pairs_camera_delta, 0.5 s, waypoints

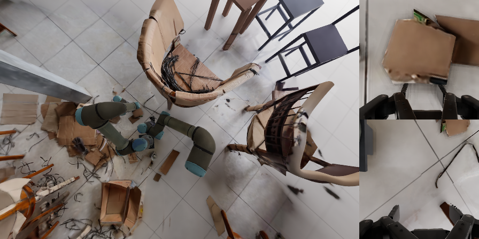R -248 33 1056, 9 -12 99, -20 -98 -10, 88. L -598 -137 1301, 8 22 97, -71 69 -10, 53. Camera 1323, 4 -9 -99

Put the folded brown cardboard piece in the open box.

R: position x=-110 y=-33 z=+115 rotation rx=+0.6 ry=-4.5 rz=-23.2 | L: position x=+0 y=+1 z=+1 rotation rx=-0.1 ry=+0.0 rz=-0.1 grip=-1
